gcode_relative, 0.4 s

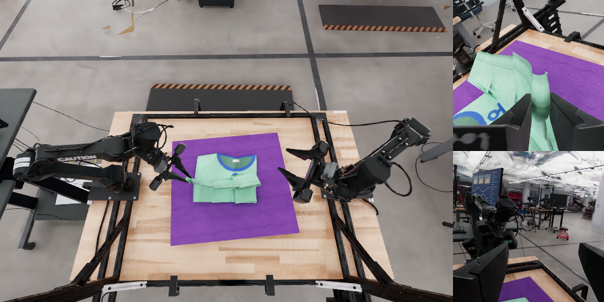R -32 -155 384, 43 89 14, 89 -44 11, 56. L -34 147 236, -45 -80 -39, -75 58 -33, 12. Camera -253 8 928, 42 0 -91, -1 -100 -1

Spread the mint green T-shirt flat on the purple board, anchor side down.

T1 G91 G1 X0.0 Y0.0 Z0.0 A0.0 B0.0 C0.0 S55.2
T2 G91 G1 X-15.3 Y-2.1 Z11.4 A0.1 B2.0 C4.1 S0.0
